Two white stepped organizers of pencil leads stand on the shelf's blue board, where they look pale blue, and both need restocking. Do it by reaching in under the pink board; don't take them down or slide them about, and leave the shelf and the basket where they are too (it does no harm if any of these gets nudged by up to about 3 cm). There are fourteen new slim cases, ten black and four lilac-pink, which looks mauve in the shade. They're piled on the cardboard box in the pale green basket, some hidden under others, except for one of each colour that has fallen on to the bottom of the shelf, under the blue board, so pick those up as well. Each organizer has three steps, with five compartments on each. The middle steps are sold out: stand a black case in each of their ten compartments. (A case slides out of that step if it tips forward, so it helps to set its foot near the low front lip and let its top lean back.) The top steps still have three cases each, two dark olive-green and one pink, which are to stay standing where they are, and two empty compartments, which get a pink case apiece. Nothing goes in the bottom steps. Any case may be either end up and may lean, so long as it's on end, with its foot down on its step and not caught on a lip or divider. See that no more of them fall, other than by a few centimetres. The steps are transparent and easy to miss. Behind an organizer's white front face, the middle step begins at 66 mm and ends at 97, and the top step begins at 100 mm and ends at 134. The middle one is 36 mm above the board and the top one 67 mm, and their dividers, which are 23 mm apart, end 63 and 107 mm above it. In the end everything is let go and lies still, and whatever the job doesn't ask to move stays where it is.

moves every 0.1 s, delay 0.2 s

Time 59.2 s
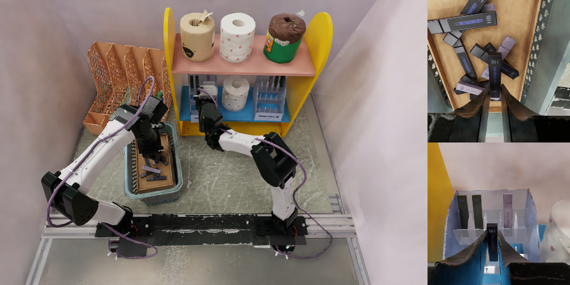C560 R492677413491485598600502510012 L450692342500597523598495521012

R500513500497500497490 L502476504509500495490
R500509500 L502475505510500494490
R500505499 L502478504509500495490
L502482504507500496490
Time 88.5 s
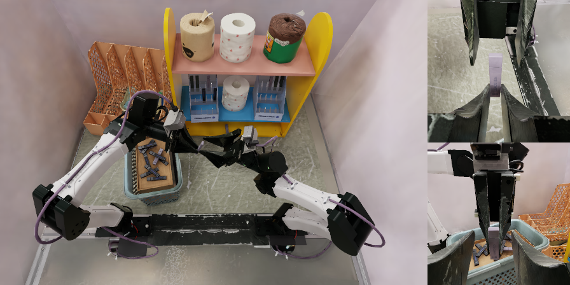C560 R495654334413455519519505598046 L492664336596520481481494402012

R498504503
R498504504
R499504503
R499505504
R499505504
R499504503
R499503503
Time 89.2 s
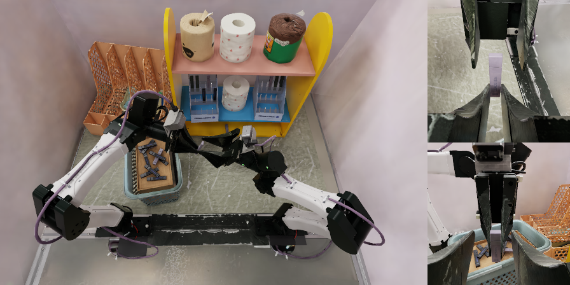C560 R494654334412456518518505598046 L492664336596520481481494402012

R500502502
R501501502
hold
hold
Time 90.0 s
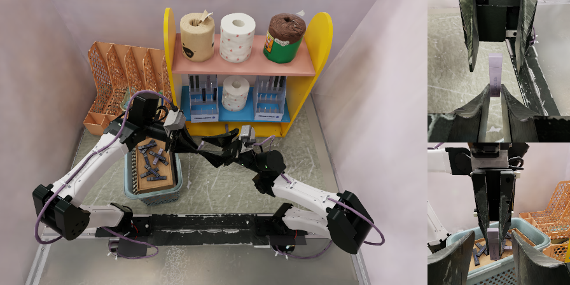C560 R493655334412457520519506598040 L492664336596520481481494402013

R500500498501499500495
R500499498501499500495
R500499498501499500495
hold
R500500498
R500500498 L500500501500500500519
L500500501500500500519
L500501501500500500517
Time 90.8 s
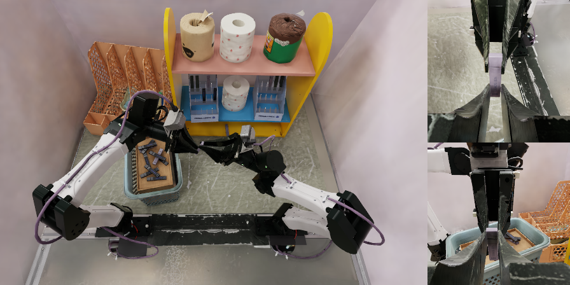C560 R493655335412457520520506598012 L492664335596520480481494402012

hold
R509502500500503501490 L490500504502496500500
R518505500501506502490 L479499506503491500500
R525507509502514504490 L470500508508486503500
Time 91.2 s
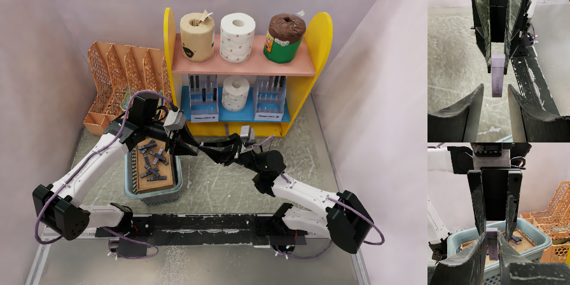C560 R493655334412457519518505598012 L492664335596520480481494402030

R528507518502521505490 L465500509512483506500
R522503533502526506490 L471504508515486512500
R517502544500530505490 L476512508515489517500
R512500552499530505490 L480518510514492522505
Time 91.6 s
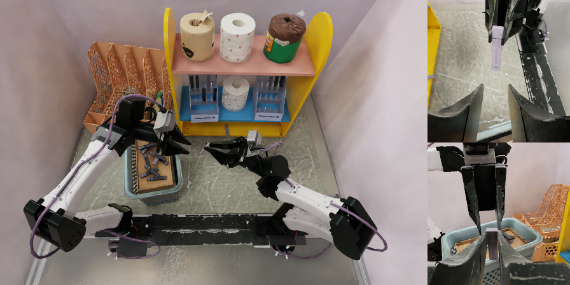C560 R498656335415454525527502596012 L484663336597523494493501400030

R510500557498530504490 L480515511515494524505
R509496545499524503490 L485510509512497519500
R510487543500522504490 L485512508511499519500
R511483543501522505490 L483514509509500520500
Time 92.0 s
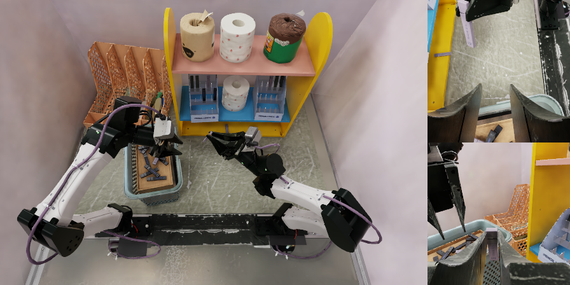C560 R499659348424453545549504587012 L478666338592539506501513401035

R510485543500521505490 L484512509509501518500
R509490547499522504490 L482511510509502519500
R511491548499523504490 L480512509509502520500
R511488546499522504490 L481510509509502519500
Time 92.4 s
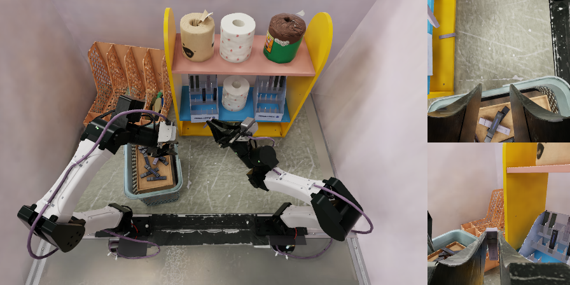C560 R499656358432452555562504579012 L474670339584553509499519402035

R512488547499523504490 L477511510509503520500
R514489548499525504490 L474512511509504522500
R513491540500522504490 L477509511508504519500
R514494540499524504490 L475509511509505521500
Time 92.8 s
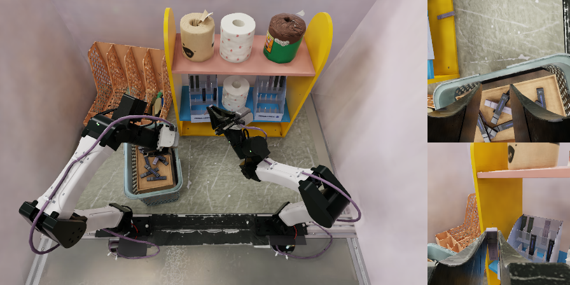C560 R499654373446451568576506565012 L468674341573568512492526404035

R516495540499526504490 L473509511509506523500
R515493540499528504490 L471508512510508525500
R515496538498529504490 L471508512509510527500
R512501535497528503490 L471508511508512528500
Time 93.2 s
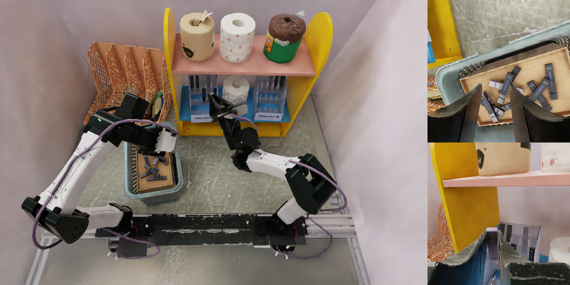C560 R500652386462450578588508548012 L461678343558580514483529406035

R509504532497525503490 L471506510507513528500
R506504521498518502490 L478503508505510521500
R505508516498512501490 L482501506503507516500
R505508512498507500490 L487500505502505511500
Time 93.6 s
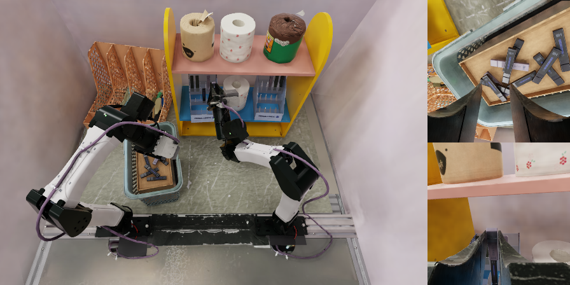C560 R501652398483450585596510525012 L454681345539591515467529410035

R502506512499504500490 L490499505501504509500
R501507512498503500490 L493499506501503507500
R501507510 L495499505501503506500
R503506510498503500490 L498498505501502504500
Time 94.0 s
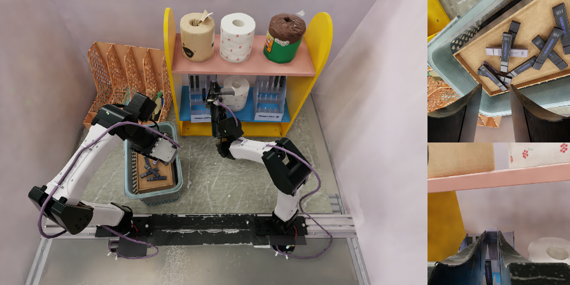C560 R501655402489451587598510519012 L450682345529594514460526412035

R504506510498503500490 L499497504
R504507510498503499490 L501497503500501501500
R504508511498503499490 L502497503
R503507509 L502496503
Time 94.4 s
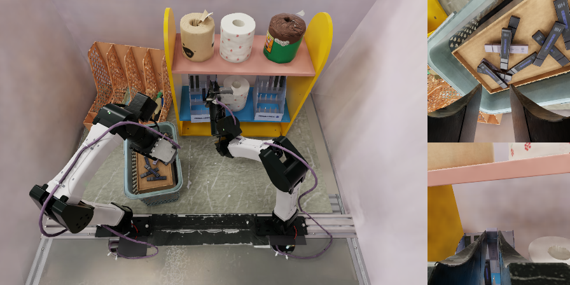C560 R501657404490452587598510517012 L449683346527595515459525412035

R502504507 L502496503
R502502504 L502496503
R502501503 L502497503
R503501503 L502497503
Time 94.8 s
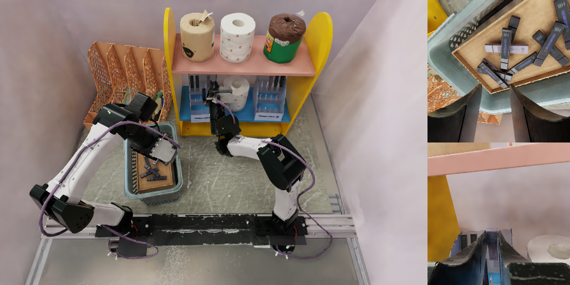C560 R501658406490453588598509516012 L449683346527595515459525412035

R503501503 L501497502
R503502503
R502502502
R500503501
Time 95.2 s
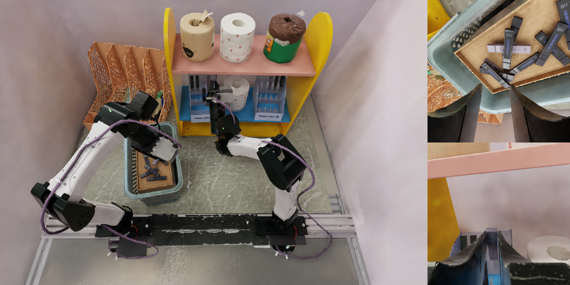C560 R501658406491453588598510516012 L450682347527595514458525413035

R499503501
R499503501
R499502501
hold
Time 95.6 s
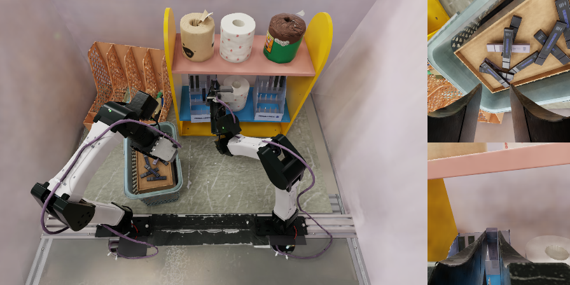C560 R502658406492453588598510515012 L450682346527595514458525413035

hold
hold
hold
hold
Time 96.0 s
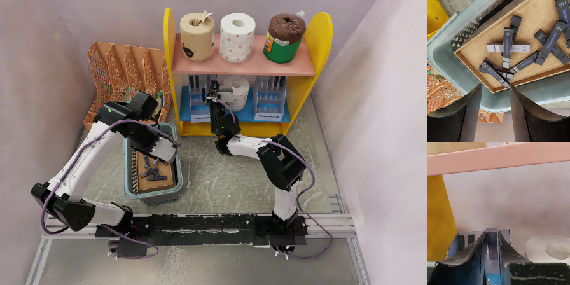C560 R502659407491454588598510515012 L450682346526595514458525413035

hold
R502499506501501501490 L499513500495500502500
R504498513501502501490 L499524499491500504500
R505499513 L499524499491499504500
R505501512501502500490 L498529497489499505500
R503502508 L497528496489499505500
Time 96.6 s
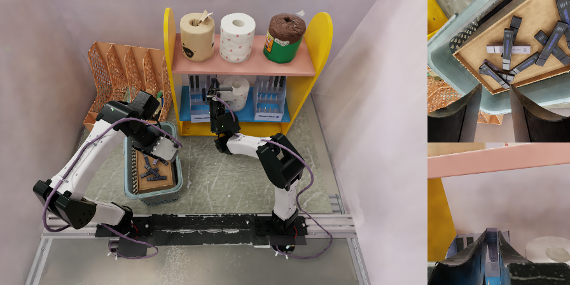C560 R502658408492453588599510514012 L450683347526596513457523413035

R501501507501501500490 L497528496489499505500
R501501506 L497527496490499505500
R501500505 L497521496492499504500
R501500504 L497517496493499503500
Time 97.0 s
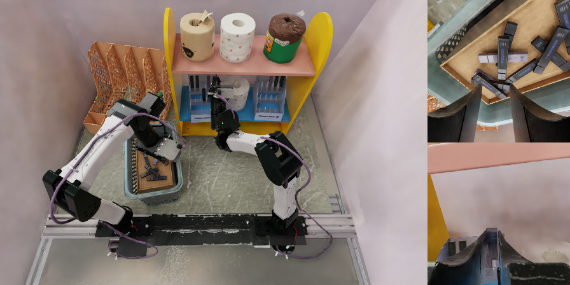C560 R504659412495453588599510511012 L450690347521598503456512411035

R501501504500500500490 L497516497494499503500
R501501505 L497517497494499503500
R501502505500501500490 L497517496494499503500
R501504506 L497515497494499502500
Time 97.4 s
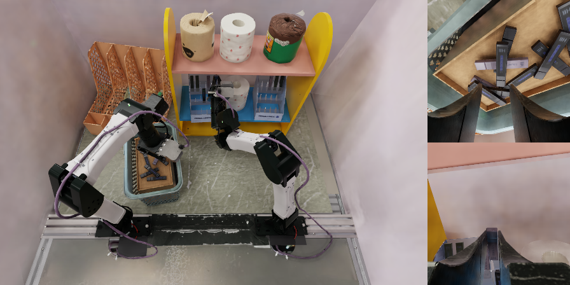C560 R504659413496453588599510510012 L450693348518598498456507410035

R500505506 L498513498495499502500
R501504504 L498511498496499502500
R501501502 L498509498497499501500
L498507498
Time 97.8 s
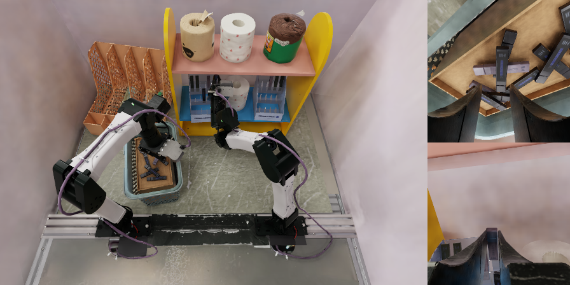C560 R504661415496454588599510509012 L450696348517598495456503410035

L498507497
L498507497
L497507497
L497506497497499501500
L498504497
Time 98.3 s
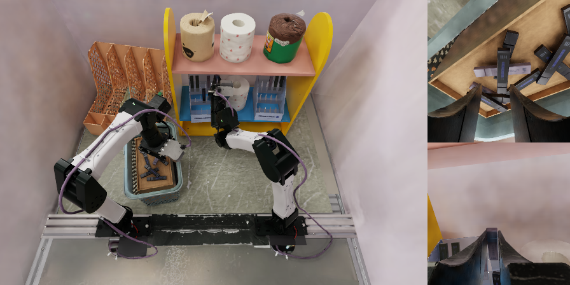C560 R504661416497454589599510509012 L450697348517598495456503410035

L499503498
L499502498
L499501498
hold
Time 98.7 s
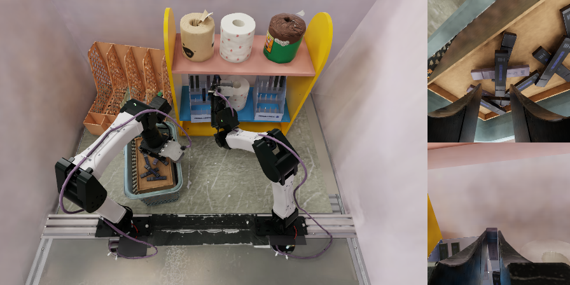C560 R504661416497454589599510509012 L450698347516599493456501410035

hold
R499506501499500499490 L500499499500500500472
R498512502497500498490 L500499499500500500472
R496519504493500495490 L500500499500500500481
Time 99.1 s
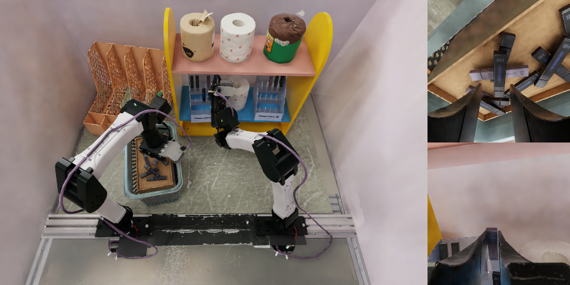C560 R504661416497454589599510509012 L450698347516599493456501410031

R495525506489500491490 L500500499500500500495
R494528506485500488490 L500493499502500498495
R493529506482499486490 L500487499505500497495
R495520504485499488490 L500480499508500495490
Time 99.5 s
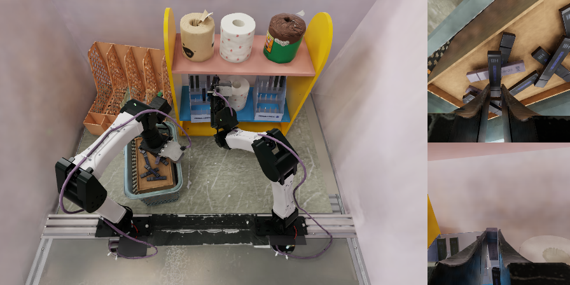C560 R504664417495458590599507508012 L450698347516599493456500410013

R497509501490499492490 L500476499510500494490
R499497498494500496490 L500473500511500494490
R500496497495500497490 L501475500510500494490
R500495497496500497490 L502480502508500495490
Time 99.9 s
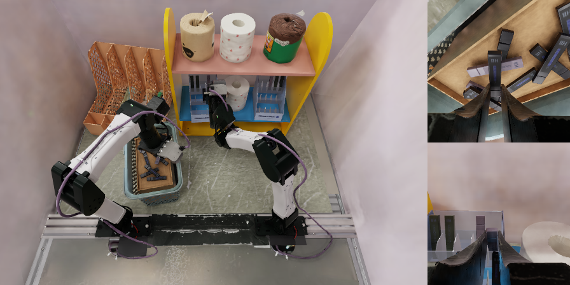C560 R502672419491470595600497509012 L450695347518598497456505410012

R501495496497500498490 L502481503507500496490
R501494496 L503480503508500495490
R501493496499500500490 L503477503509500495490
R502491496 L502476503509500495490
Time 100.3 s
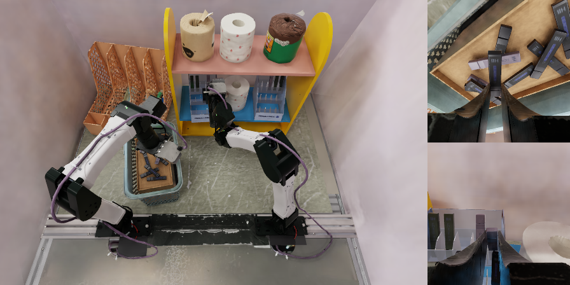C560 R502672419490473596599495509012 L449693346519598500456509410012

R502491497 L503478503508500495490
R502492497503500502490 L502482503507500496490
R501492497503500503490 L502485502506500497490
R501492497503500503490 L502486502505500497490
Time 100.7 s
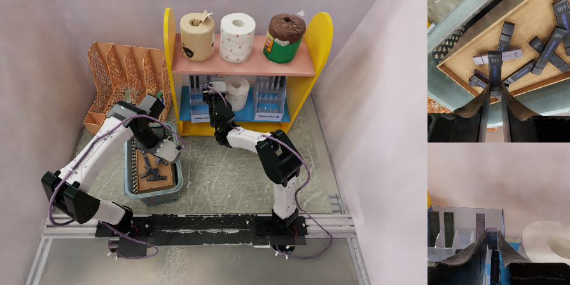C560 R502672419490475596599493509012 L450690347521598504457513411012

R501492497503500503490 L502486502505500497490
R502492497503500503490 L502486502505500497490
R502492497503500502490 L502487502505500497490
R502493498502500502490 L501491501503500498490
R501497498 L501497500
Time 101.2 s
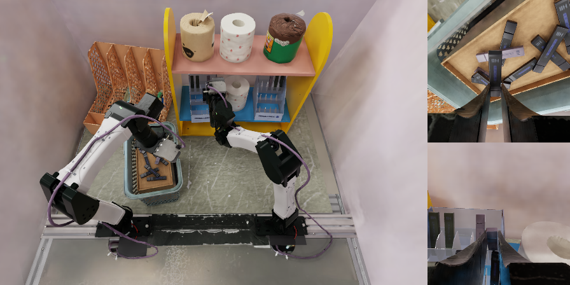C560 R502671418490474596599494509012 L450688347523597507457516411012

hold
R500505500 L501502500
R500506501 L501502500
R500505501 L501502500
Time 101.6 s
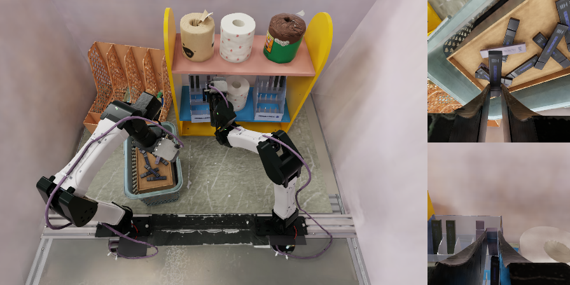C560 R502669418490472595600496509012 L450686347524597509457519412012

R499504501 L501502500
R499504500 L500502500
R499504501 L500502500
R500504501 L500502501
R500504501 L500502501
R499504500
R499503500 L504498500500497495490
R500502500 L508494500501493490490
R500501501500500500514 L512491500501489484490
R500501501500500500507 L515489500502486480490
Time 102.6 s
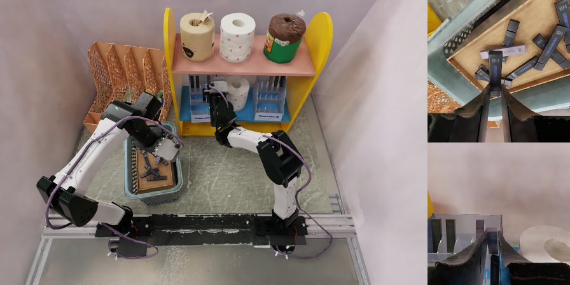C560 R502669418490472595600496509012 L450686347524597509457519412012

R500498500500500500506 L517488499502485476490
R500494500501500501500 L518490498501484475490
R500491490501499501500 L520491499500484474490
R501487479501498501500 L522491501499485473490
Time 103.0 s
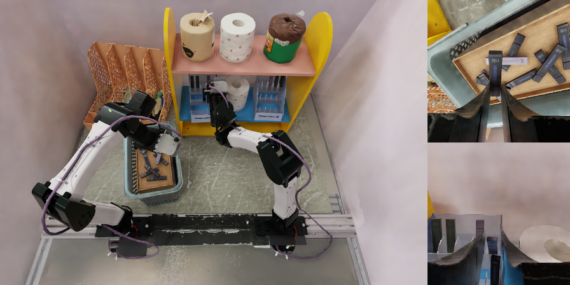C560 R502669418490472595600496509019 L453684346539591512473524407012

R502484466501496501500 L523491502498487474490
R500479456502493501500 L523490502498488474490
R499480461502493502500 L521490502499491478490
R499486461501488504500 L523490501498492477490
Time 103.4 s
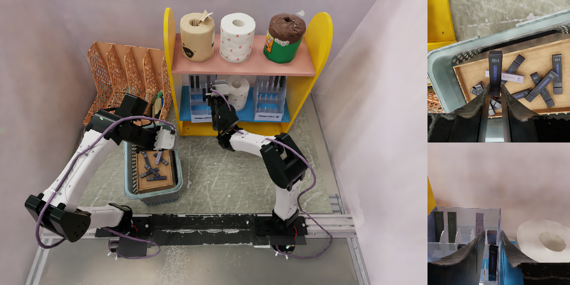C560 R503669414489473596599495510019 L457682345554582517492525404012

R499493461499483506500 L524488501497492476490
R496500470498484504500 L520490502498494480490
R493497470497481506500 L522488502497495479490
R490497471496477508500 L525486501496496476490
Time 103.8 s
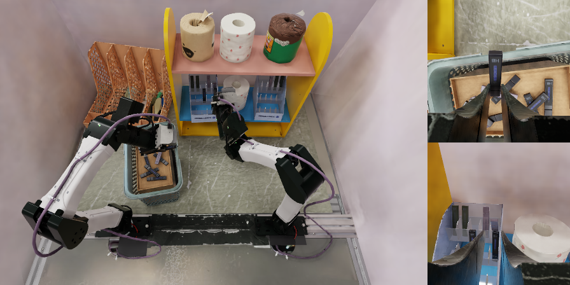C560 R506665399481472594598500520019 L463681345569570519507520402012

R492506464493473508527 L529487499494496473490
R493505460493471509527 L531485498493497472490
R496503457493472510520 L533481498493498471490
R496505454492472509500 L535477499493500471490
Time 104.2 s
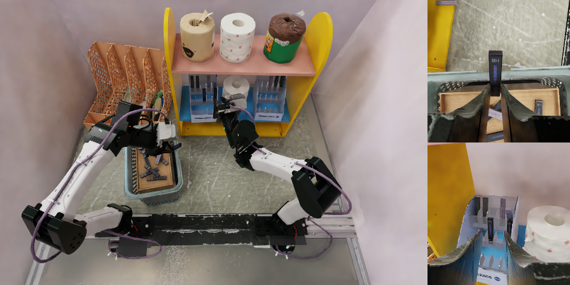C560 R506664389465473590592509538035 L469681344580557518516510402012

R493507465493478506500 L527479500495501476490
R495507465494479506500 L527476498496502478490
R496508463494480506500 L526475497496503478490
R498512466494482504500 L524477495497503480490
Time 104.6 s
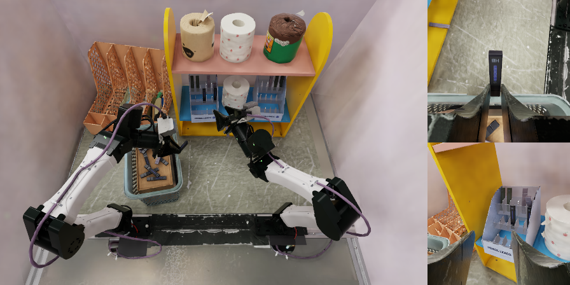C560 R508663377450473582581519555046 L475679344589542517520496402013

R500506461495482505500 L522479495497504481490
R501503459496481506500 L520479495497504482490
R501507463495482505500 L517481495498504485490
R501507461495481506500 L516483494497504485490
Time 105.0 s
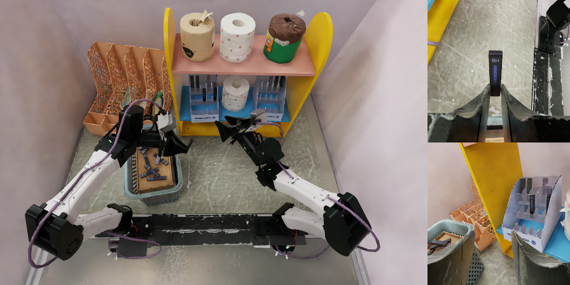C560 R510664365438472573568527568046 L482675343596526513518483403012

R499508459494479506500 L516484494497504485490
R498510463494481505500 L514487494497504487490
R499508461493478506500 L514487494496504487490
R499506459492476506500 L515486495495505487490
